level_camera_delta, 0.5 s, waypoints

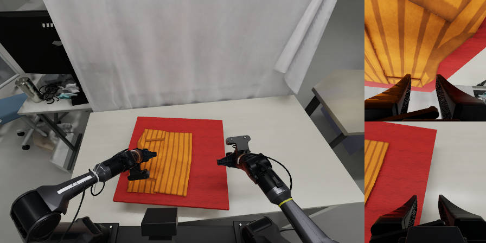R 190 673 354, -5 82 58, 99 -2 11, 34. L -207 734 399, -1 84 55, -100 4 -9, 40. Camera 889, -2 78 63, 100 3 0

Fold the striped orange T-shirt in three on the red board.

R532507489498494502506 L480503520500496512501
